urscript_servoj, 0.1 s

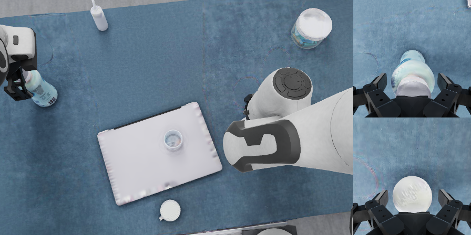R joints -5 4 7 -166 -1 170 45, 340 -235 37, 0 1 -100, -100 -4 0, 85. L joints 11 10 0 -134 0 144 53, 509 344 125, 0 0 -100, -100 -5 0, 85. Camera 142 -8 900, 28 -3 -96, -10 -99 0
servoj([-0.0854, 0.0685, 0.1220, -2.8967, -0.0164, 2.9641, 0.7935]) # right
rq_move(0) # right
servoj([0.1921, 0.1790, -0.0085, -2.3345, -0.0008, 2.5100, 0.9208]) # left
rq_move(1) # left

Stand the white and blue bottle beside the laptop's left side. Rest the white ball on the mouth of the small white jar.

servoj([-0.0782, 0.0785, 0.1058, -2.8926, -0.0688, 2.9702, 0.8355]) # right
rq_move(120) # right
servoj([0.1918, 0.1814, -0.0083, -2.3349, -0.0009, 2.5125, 0.9208]) # left
rq_move(121) # left
